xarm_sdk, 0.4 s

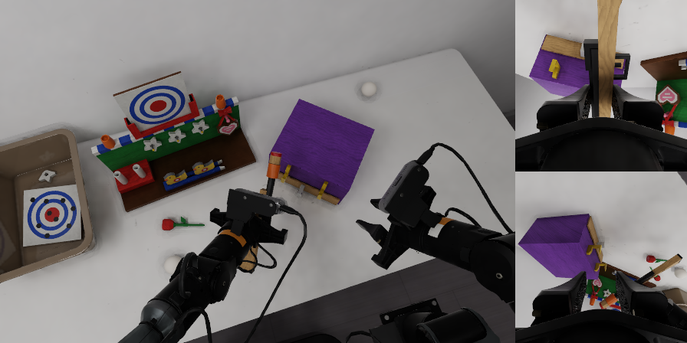R 218 -240 210, 56 25 -79, -57 81 -15, 38. L 307 -71 141, 52 -57 -64, 60 78 -21, 23. Camera 130 -7 767, 37 -11 -92, -30 -96 0
right.set_servo_cartesian([217.6, -240.3, 209.7, -169.5, 36.1, -138.7])
right.set_gripper_position(321)
left.set_servo_cartesian([306.5, -71.1, 140.6, -161.8, 47.9, 156.3])
left.set_gripper_position(199)

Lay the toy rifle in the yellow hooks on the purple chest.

right.set_servo_cartesian([214.1, -283.7, 204.0, -173.0, 36.2, -159.6])
right.set_gripper_position(324)
left.set_servo_cartesian([321.7, -110.2, 150.2, -135.7, 48.1, 186.9])
left.set_gripper_position(0)
